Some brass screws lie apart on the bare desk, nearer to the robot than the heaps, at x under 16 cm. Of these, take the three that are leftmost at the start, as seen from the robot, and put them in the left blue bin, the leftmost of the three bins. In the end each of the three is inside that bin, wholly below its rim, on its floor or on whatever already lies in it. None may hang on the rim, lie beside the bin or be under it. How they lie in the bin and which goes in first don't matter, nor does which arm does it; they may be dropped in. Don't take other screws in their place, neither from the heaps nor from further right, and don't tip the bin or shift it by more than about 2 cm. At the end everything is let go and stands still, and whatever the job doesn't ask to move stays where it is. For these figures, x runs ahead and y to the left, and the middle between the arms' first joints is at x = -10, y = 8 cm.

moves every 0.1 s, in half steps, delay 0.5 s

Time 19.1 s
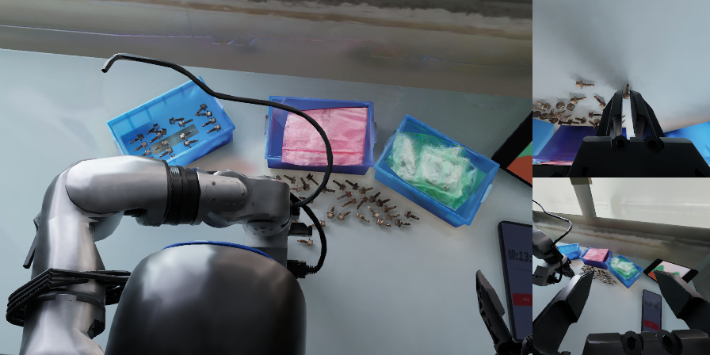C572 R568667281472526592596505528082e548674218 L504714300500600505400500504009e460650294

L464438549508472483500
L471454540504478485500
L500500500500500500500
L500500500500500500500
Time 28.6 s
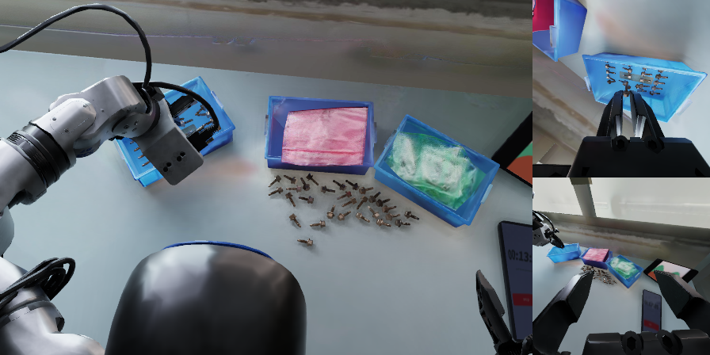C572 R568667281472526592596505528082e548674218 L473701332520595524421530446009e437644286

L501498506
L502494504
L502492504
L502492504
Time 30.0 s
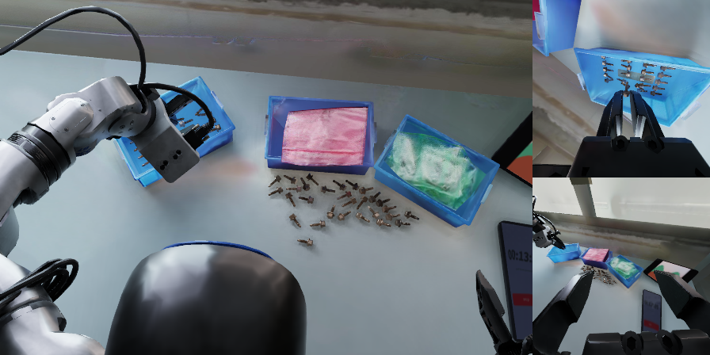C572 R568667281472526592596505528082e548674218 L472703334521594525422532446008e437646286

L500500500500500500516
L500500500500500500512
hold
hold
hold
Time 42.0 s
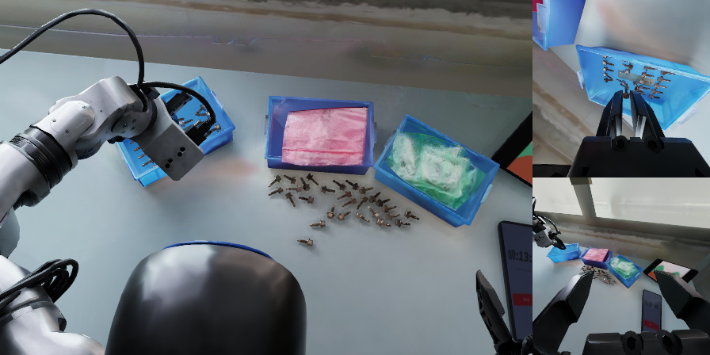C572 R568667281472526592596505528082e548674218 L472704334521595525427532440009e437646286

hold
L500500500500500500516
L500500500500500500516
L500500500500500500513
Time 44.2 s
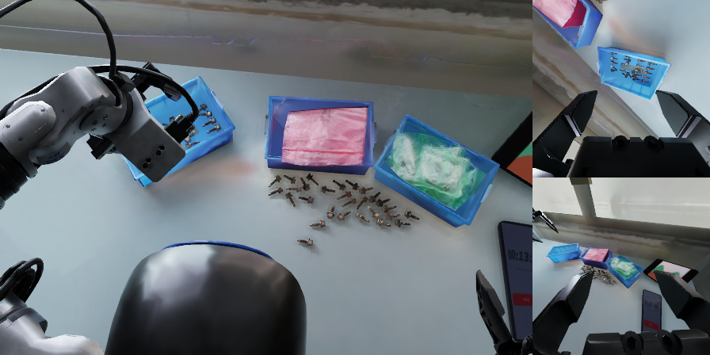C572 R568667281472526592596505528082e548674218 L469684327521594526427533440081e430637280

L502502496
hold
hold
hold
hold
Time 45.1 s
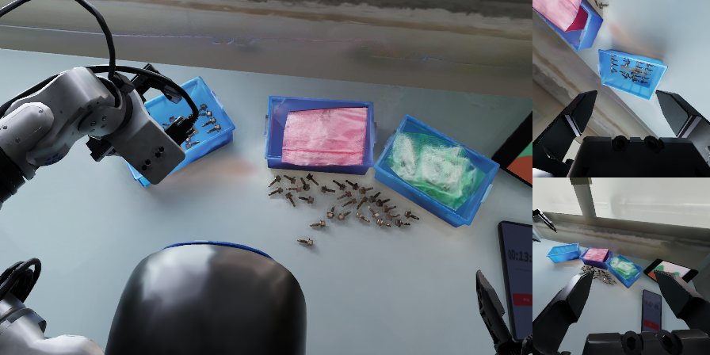C572 R568667281472526592596505528082e548674218 L470684326521594525427533440081e429636280

hold
hold
hold
hold
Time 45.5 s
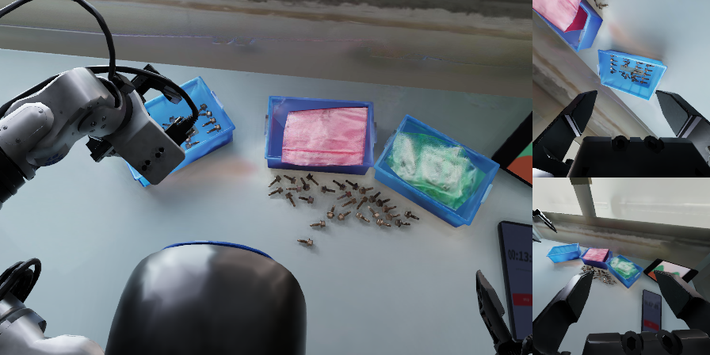C572 R568667281472526592596505528082e548674218 L469684326521594525427532440081e429637280

hold
hold
hold
hold
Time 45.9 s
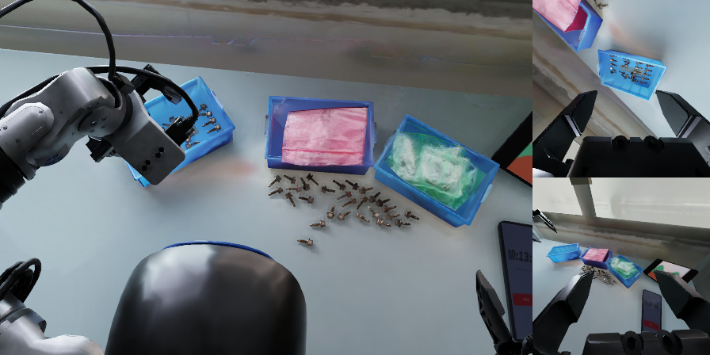C572 R568667281472526592596505528082e548674218 L469684326521594525427532440081e429637280

hold
hold
hold
hold
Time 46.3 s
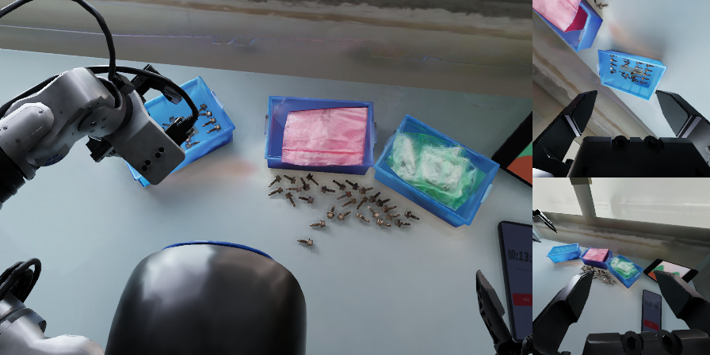C572 R568667281472526592596505528082e548674218 L469684326521594525427532440081e429637280

done
